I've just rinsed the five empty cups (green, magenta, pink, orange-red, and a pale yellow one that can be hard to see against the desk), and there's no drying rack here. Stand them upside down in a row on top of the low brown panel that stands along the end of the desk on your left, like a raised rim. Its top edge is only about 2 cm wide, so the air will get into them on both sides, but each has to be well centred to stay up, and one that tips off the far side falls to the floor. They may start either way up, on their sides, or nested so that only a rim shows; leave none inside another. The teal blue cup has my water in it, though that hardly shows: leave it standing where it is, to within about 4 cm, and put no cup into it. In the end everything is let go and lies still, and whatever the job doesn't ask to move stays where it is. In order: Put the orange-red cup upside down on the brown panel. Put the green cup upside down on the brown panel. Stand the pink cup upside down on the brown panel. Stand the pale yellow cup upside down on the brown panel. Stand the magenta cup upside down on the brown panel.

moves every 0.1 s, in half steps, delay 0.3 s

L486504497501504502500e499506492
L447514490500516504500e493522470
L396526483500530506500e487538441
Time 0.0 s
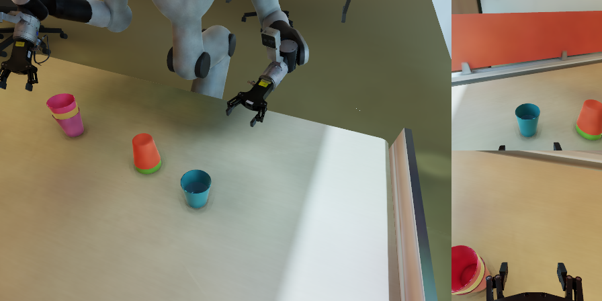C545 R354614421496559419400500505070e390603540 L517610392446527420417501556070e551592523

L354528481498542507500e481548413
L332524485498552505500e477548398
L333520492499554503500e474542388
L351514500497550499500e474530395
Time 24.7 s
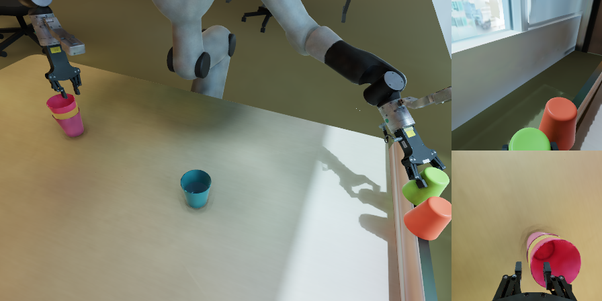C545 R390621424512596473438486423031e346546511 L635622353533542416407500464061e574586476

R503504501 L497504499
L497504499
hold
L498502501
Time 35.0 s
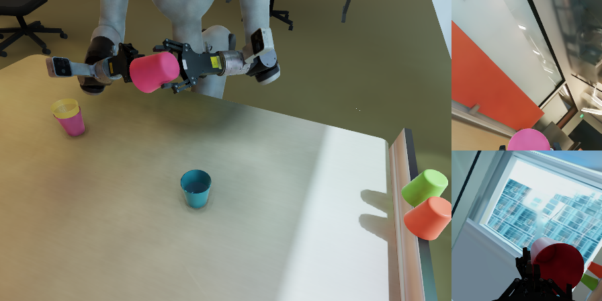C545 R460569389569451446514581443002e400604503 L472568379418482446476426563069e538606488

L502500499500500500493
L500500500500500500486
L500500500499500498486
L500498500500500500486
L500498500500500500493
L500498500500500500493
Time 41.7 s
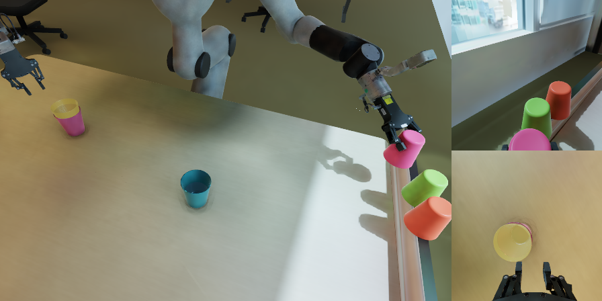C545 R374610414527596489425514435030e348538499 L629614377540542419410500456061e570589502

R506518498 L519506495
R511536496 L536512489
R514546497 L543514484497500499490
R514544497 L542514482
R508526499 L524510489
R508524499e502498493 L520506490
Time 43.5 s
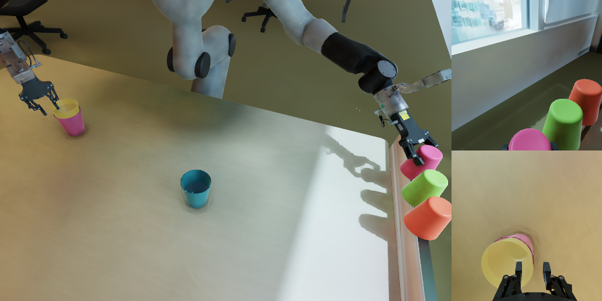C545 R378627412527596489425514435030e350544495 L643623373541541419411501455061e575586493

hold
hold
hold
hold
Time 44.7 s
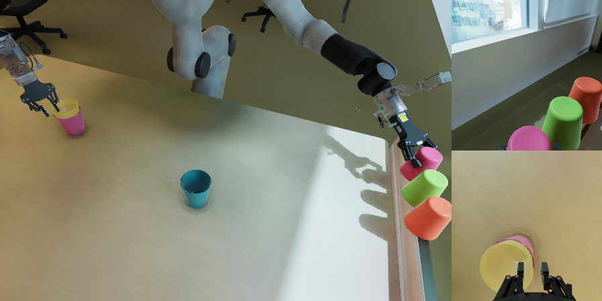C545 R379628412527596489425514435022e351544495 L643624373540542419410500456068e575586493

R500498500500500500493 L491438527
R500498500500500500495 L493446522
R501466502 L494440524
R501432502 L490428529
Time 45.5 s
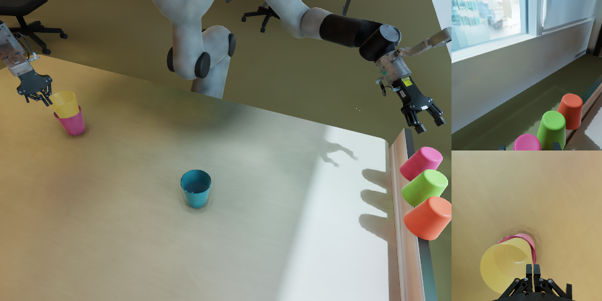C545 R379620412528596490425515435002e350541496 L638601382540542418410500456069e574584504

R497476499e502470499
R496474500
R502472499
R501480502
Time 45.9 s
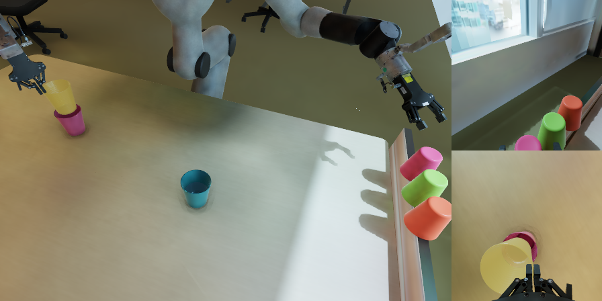C545 R379611412528595489425514435002e349536496 L638600382540541418410500456069e574584505

R498486501
R498488501
R498488501e504476499
R498488501e504472499
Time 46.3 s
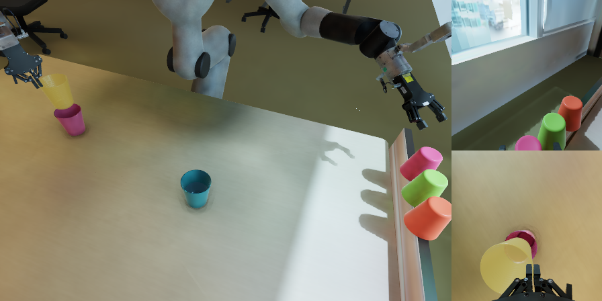C545 R379606412527596489426514435002e350532496 L638600382541541418410500456069e574584505

R496484500
R499490498
hold
hold
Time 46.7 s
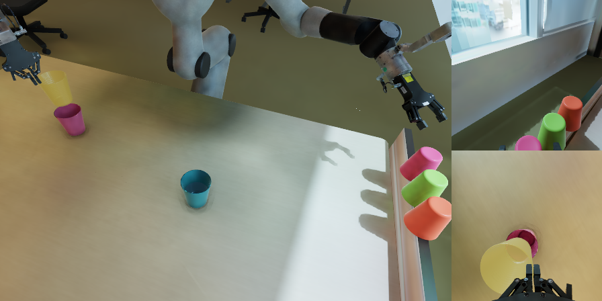C545 R379604412527596489425514435002e350529496 L638600382541541418410500456069e574584505

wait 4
R508502499500498500499e501502497
R532508495500494494499e505510490
R568518488499488485499e507524478
R603526485497482475499e512538470
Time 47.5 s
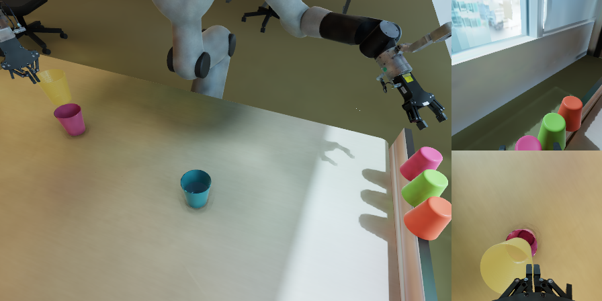C545 R379603412527596489426514435002e350529496 L638600382541541418410500456069e574584505

R634528487496478467499e517552464
R657528491496478461499e521566460
R680522495497478452499e527580458
R693512503498478443499e535592462
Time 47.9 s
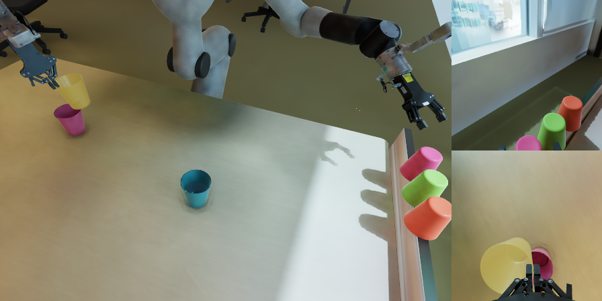C545 R395606410540591491435522427002e352534492 L638600382541541418410500456069e574584505

R698496510498482437499e542604470
R690476513498490430499e547612483
R675456512500496425499e552618496
R650442506502504425499e560620508
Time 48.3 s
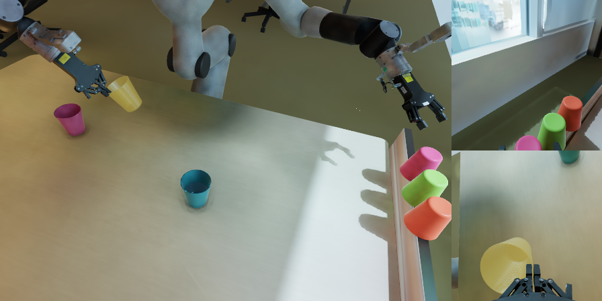C545 R432607409571571497458538418002e358550484 L638600382541541418410500456069e574584505

R619432499504512424499e563616521
R581430489506518425499e566608533
R545436477510524428499e567600541
R514446469512528434499e567588548
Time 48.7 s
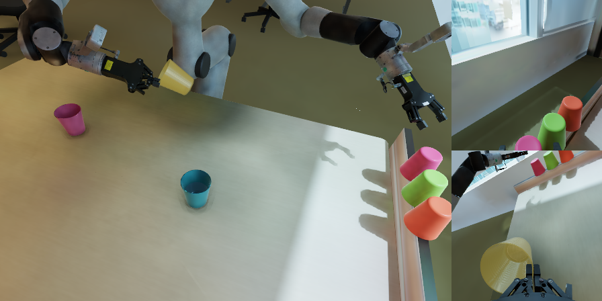C545 R466596410597525497484552416002e368572484 L638600382541541418410500456069e574584505

R491462465513530442499e561574550
R475476467512528453499e554560548
R468490471512526464499e546546543
R468498478509522471499e534532534
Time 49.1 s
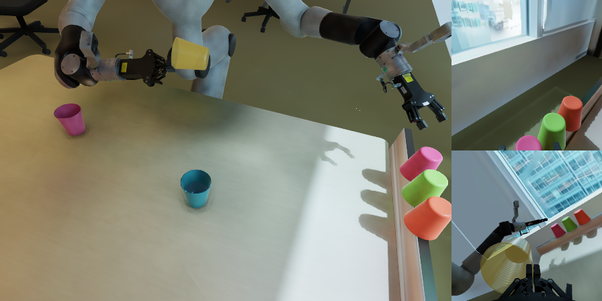C545 R474582405595477481498561421002e381591491 L638600382541541418410500456069e574584505

R478502487506512483499e521518522
R489504493504504494499e510508509
R495502498
hold
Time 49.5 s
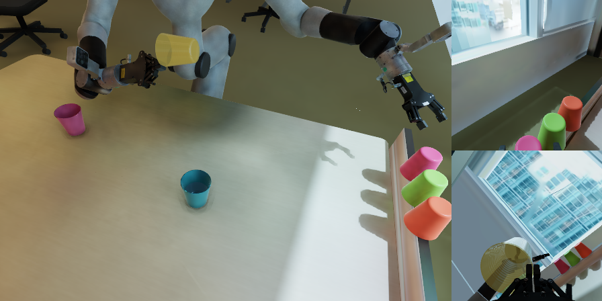C545 R468579400583457464502566425002e389599499 L638600382541541418410500456069e574584505

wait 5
L475508490500506506500e500500500
L405524463499524520500e497504499
L306540437497548537500e493508498
L216540437495568555500e489512498
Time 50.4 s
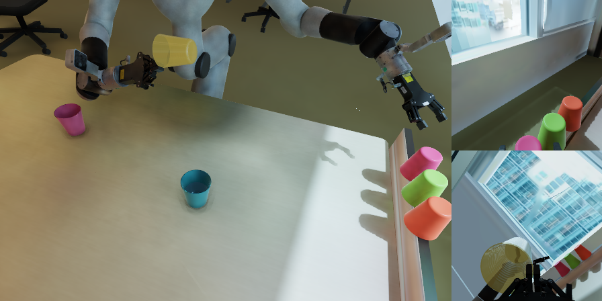C545 R468579399582457463502567426002e390600500 L637600382540541418410499456069e574584505

L151522461493582569500e487514499
L284506486496550542500e491508499
L272482518496554546500e491508499
L182440558494578575500e487512499
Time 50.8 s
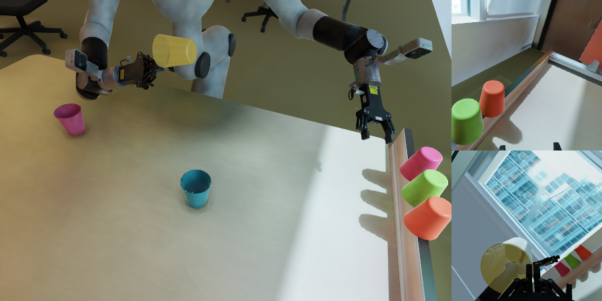C545 R468579399582457463502567426002e390600500 L592607371492544411405468493069e573586504

L280454550495554551500e490510497
L317434570497550550500e490510497
L283388612497566572500e489510498
L297370633498568575500e487512499
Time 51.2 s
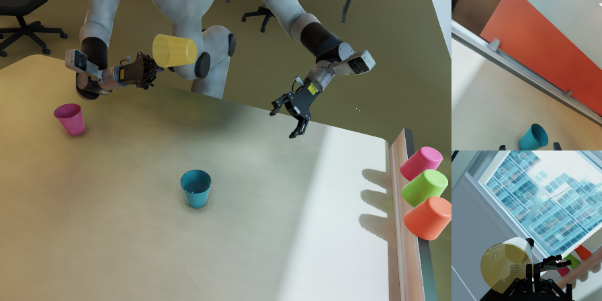C545 R468579399582457463502567426002e390600500 L538600377439526425432434533069e571588504

L372392609498550558500e489510498
L435432567498530535500e493506498
L476472526501512515500e497502499
L493494505
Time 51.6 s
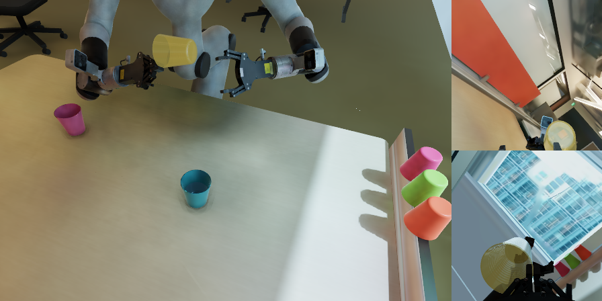C545 R468579399582457463502567426002e390600500 L501579398410488458487415552069e569589504

hold
hold
hold
hold
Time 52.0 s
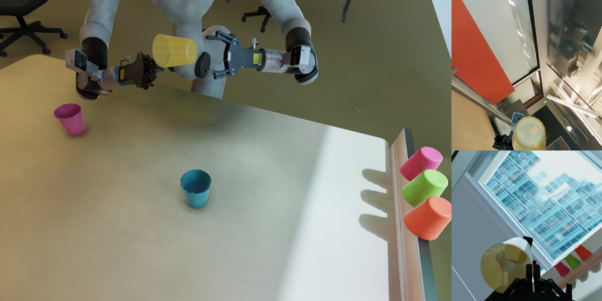C545 R468579399582457463502567426002e390600500 L495573404408478466501415552069e568590503

L477496496
L459492492499502498500
L457486493
L475490496
L480494497e505498490
L479494495e505498490
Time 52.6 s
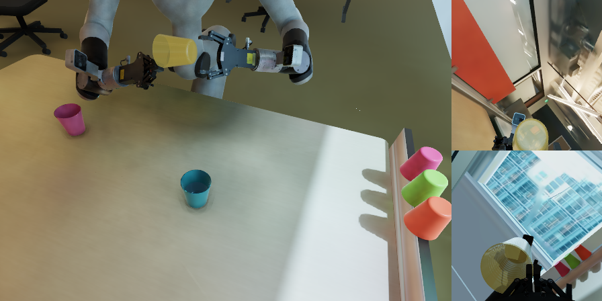C545 R468579399582457463502567426002e390600500 L490572403408479467501415552069e567591502

L478496498
L482494498
L484494497
L486494497
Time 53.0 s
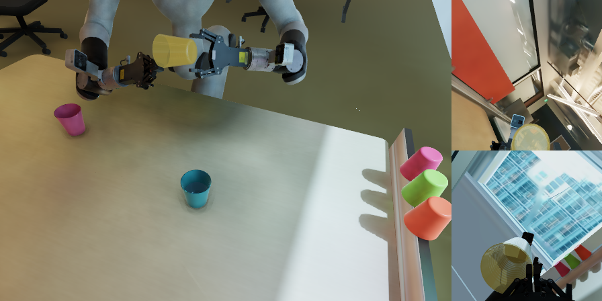C545 R468579399582457463502567426002e390600500 L485571402408479467501415552069e567592499

L486494497
L486496497
L491496499
L496498500
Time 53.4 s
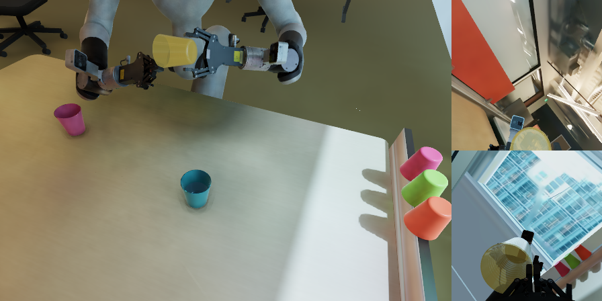C545 R468579399582457463502567426002e390600500 L482571402408479467501415552069e566593498

hold
hold
hold
hold
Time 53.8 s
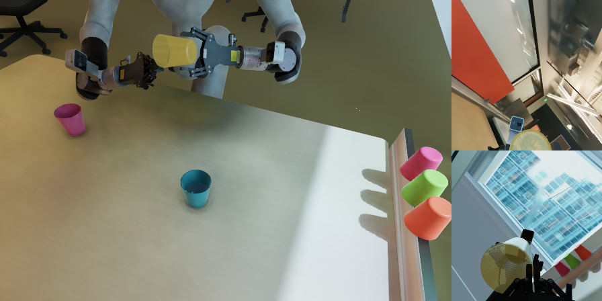C545 R468579399582457463502567426002e390600500 L481570402408479467501415552069e565594497

L500498500500500500493
L500498500500500500493
L500498500498500501486
L500500500498500501486
L500500500500500500486
L500498500500500500493
L500498500500500500493
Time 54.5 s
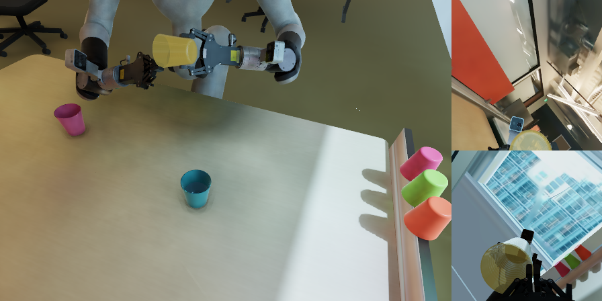C545 R467579399582457463502567426002e390600500 L481570401408479467501415553062e565594497

R500500500500500500540 L500500500500500500493
R500500500500500500540 L500500500
R500500500500500500540 L500500500
R500500500500500500530
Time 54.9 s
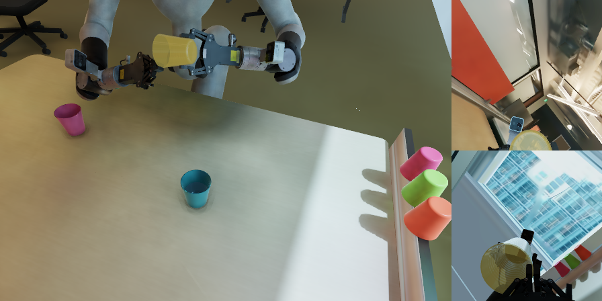C545 R467579399582457463502567426006e390600500 L481570401408479467501415553061e565594497

R500500500500500500518
R500500500500500500508
hold
hold
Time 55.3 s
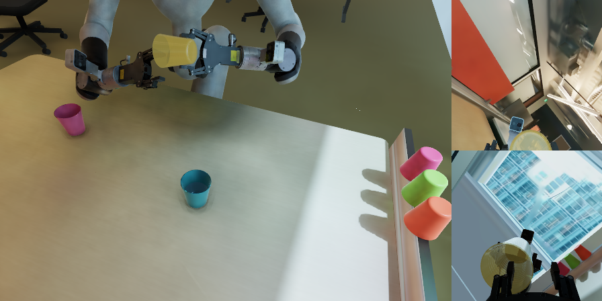C545 R467579399582457463502567426055e390600500 L481570401408479467501415553061e565594497

hold
R498506501500500504500e496498500
R489522506500496517500e477490500
R475544513498494535500e449476502
R451564516498492552500e425460504
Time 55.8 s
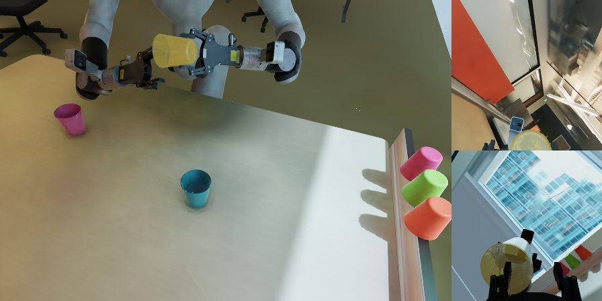C545 R467579399582457463501567425060e389599500 L481570401408479467501415553061e565594497

R424582520501492566500e410446510
R389594518504496575500e400432518
R354598520507500583500e397420527
R318594522510506586500e401408539
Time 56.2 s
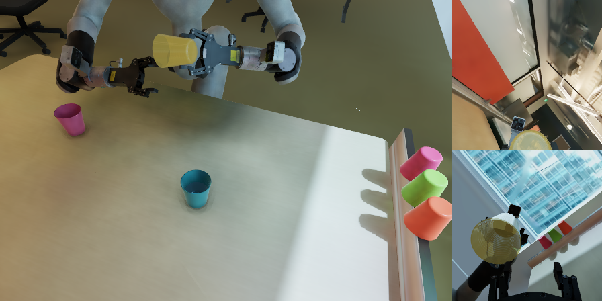C545 R461591403593482467486565425060e379594501 L481570401408479467501415553061e565594497

R289578525512512585500e411402548
R274560530513516582500e424402554
R273534537511520575500e441408558
R288512542511522564500e454416560
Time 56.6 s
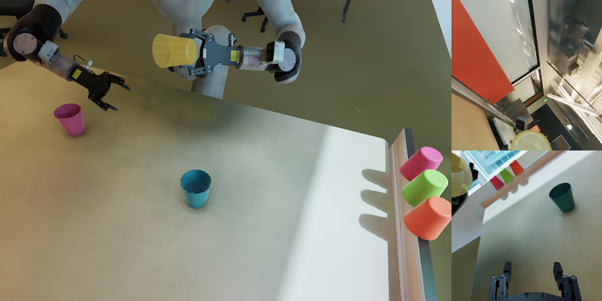C545 R430612408586540468450551430060e360578507 L481570401408479467501415553061e565594497

R318498544511520553500e468430552
R362490536508516540500e481448541
R418488522504510522500e490470525
R469494509501504508500e496488512
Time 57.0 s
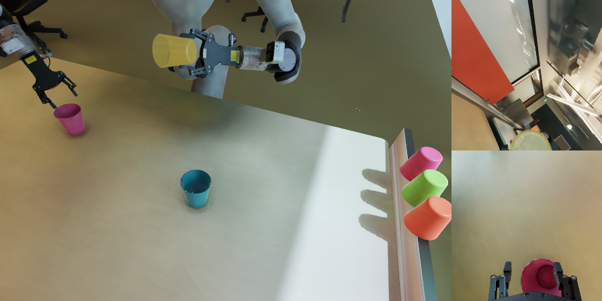C545 R386619416550579464422524443060e348561518 L481570401408479467501415553061e565594497

R494498502
hold
hold
hold
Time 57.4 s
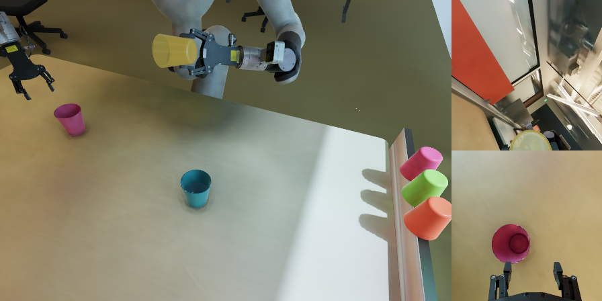C545 R371618419536586463415514448060e346555522 L481570401408479467501415553061e565594497

L512516491502496493490e503496503
L546558464507484478490e513490512
L602616430512466457490e523478521
L668662412519452437490e533468531
L739682414525442424490e540458534
L807676436529436417490e545450535
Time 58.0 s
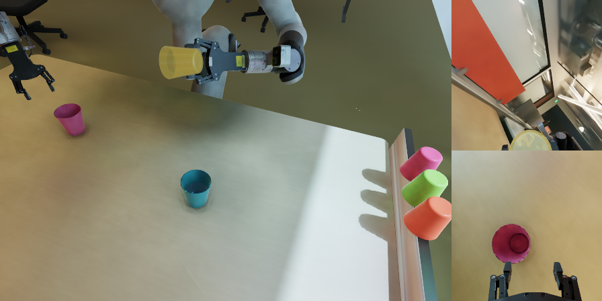C545 R371618420536586464415514448060e346555522 L487578396409490459487414550061e567592499

L698596471518462451490e527468522
L722572495517462449490e527464520
L823574513524444427490e534450524
L735544518517460449490e526464518
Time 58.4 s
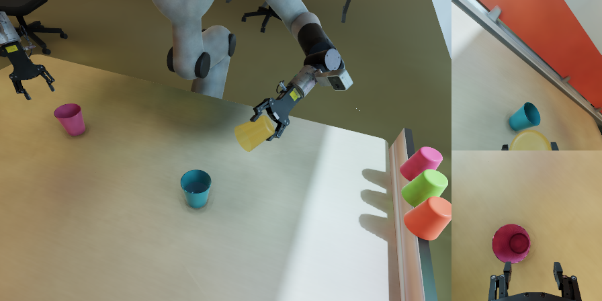C545 R371618420536586464415514448060e346555522 L535611381439539431432429520061e574585505

L716510537515464454490e523464515
L779490561520454439490e527454516
L794464579520450439490e528450513
L711452569513464455490e521462509
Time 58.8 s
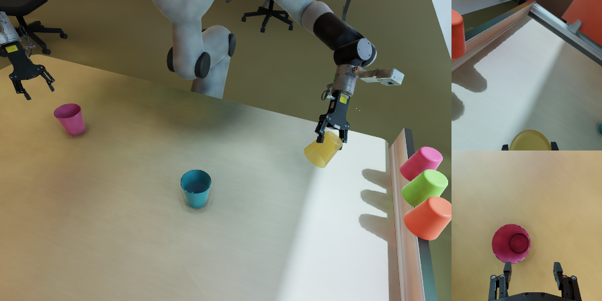C545 R371618420536586464415514448060e346555522 L584622383482564426409460488061e579577508

L626464545509478473490e512476504
L549482518505492490490e506490500
L510494503
hold
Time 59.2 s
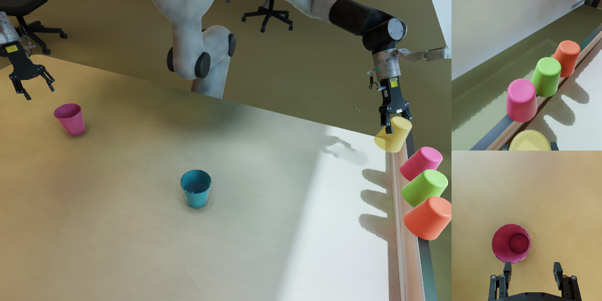C545 R371618420536586464415514448060e346555522 L633616396528571435409497458061e583570511

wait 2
R509516495500500500493 L519506493
R515532490500500500493 L536510487497500499490
R522544490500500500486 L546514485
R521544488500500500486 L544516486
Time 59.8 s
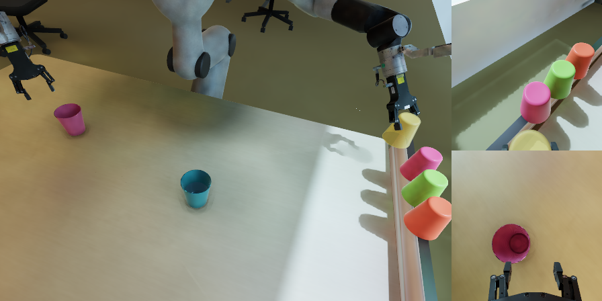C545 R371618419536586463415514448059e346556522 L637615398531571437410500456061e584569510

R515528494502500499486 L528508490
R512522493502500499486 L522506490
R507524491500500500491 L526510488
R512528491500500500495 L526510488
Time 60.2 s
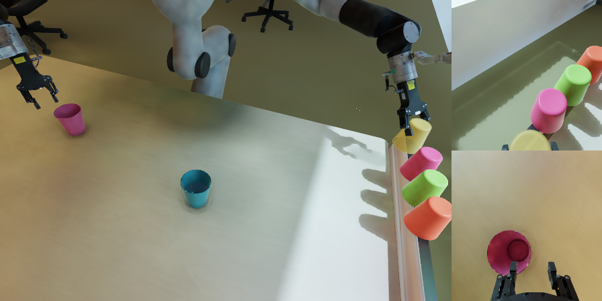C545 R375625417536586463415513448042e347559520 L645618395531570436410500456061e587567506

R507518495 L514504493
R508514497 L507508495
R505514496 L503514497
R505516496 L502516499
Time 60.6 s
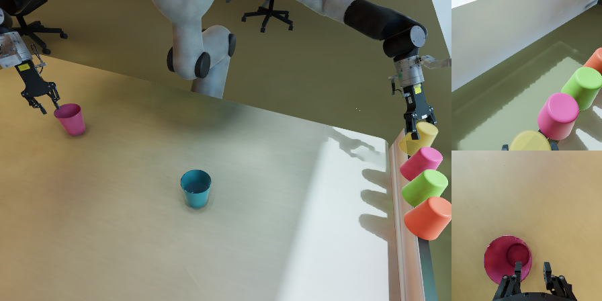C545 R377629415536586463415514449031e348561518 L650620394531570436410500456061e588565502

R505514496 L501512497
R505514496 L501512497
R505514496 L501512497
R505512496 L501510497
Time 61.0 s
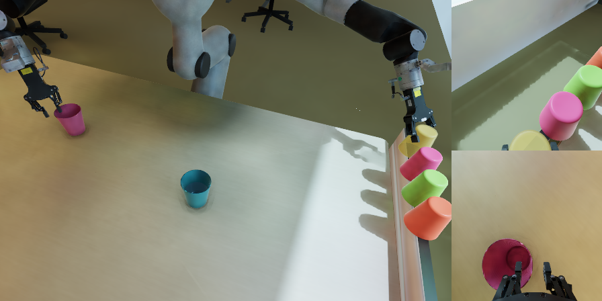C545 R378631414536586463415514449031e349563517 L650622393531570436410500456061e588565501

R504508499 L501506497
R500504500
hold
hold
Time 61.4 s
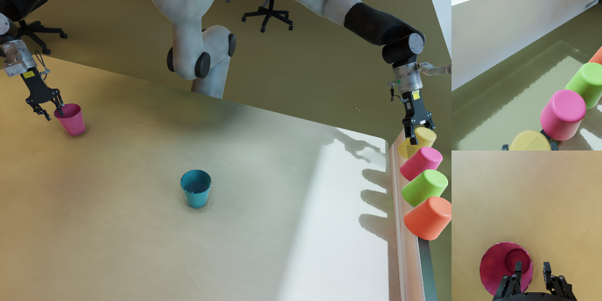C545 R379633413536586463415514449031e349564516 L651624393531570436410500456061e588566501

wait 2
R500500500500500500493 L500502500500500500514
R500500500500500500493 L498502501500500500509
R500500500500500500486 L495472510500500500507
R502500499500500500486 L492440518
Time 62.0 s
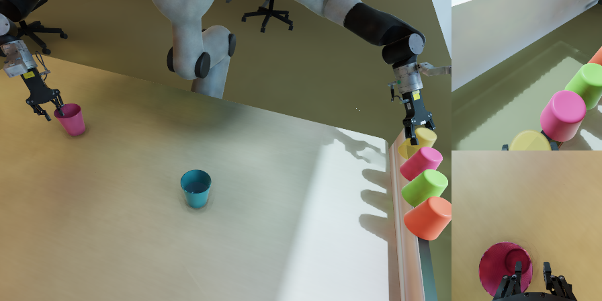C545 R378634413536586463415514449030e349564516 L651624393531570436410500456062e588566501

R502500499500500500488 L495438517
R500500500500500500491 L495438517
R500498500500500500493 L494432519
R500498500500500500495 L495436515
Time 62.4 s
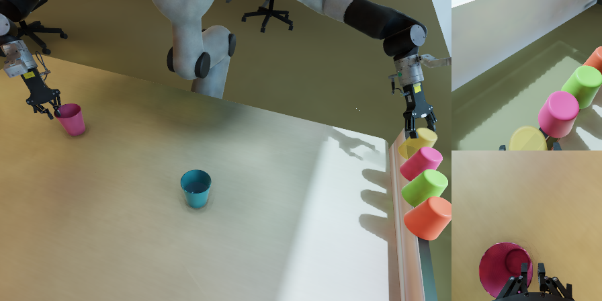C545 R378634413536586463415514449013e349564516 L649618395531570436410500456069e588565504

R500464500 L494428519
R500430500 L491414522
R498428494 L497440514
R498450494 L501478504e505474513
